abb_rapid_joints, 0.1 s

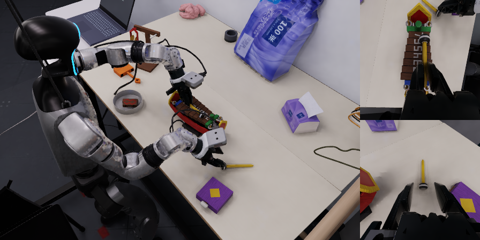R joints -31 -10 -22 -13 34 78 -40, 371 -248 57, 69 -32 -65, -41 -91 1, 44. L joints -91 18 -59 40 -33 60 -54, 372 -36 124, 15 -47 -87, -94 -34 2, 8. Camera -8 -657 851, 32 58 -75, 88 -48 0
T_ROB_R: MoveAbsJ [-31.4,-9.6,-22.2,-13.1,34.4,77.8,-39.9], vmax, fine, tool0;
T_ROB_R: g_MoveTo 43.7;
T_ROB_L: MoveAbsJ [-91.1,17.9,-58.8,40.1,-32.5,60.2,-53.9], vmax, fine, tool0;
T_ROB_L: g_MoveTo 8.2;

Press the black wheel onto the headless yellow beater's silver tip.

T_ROB_R: g_MoveTo 44.4;
T_ROB_L: MoveAbsJ [-92.2,18.1,-59.0,40.3,-32.6,60.9,-54.7], vmax, fine, tool0;
T_ROB_L: g_MoveTo 0.0;
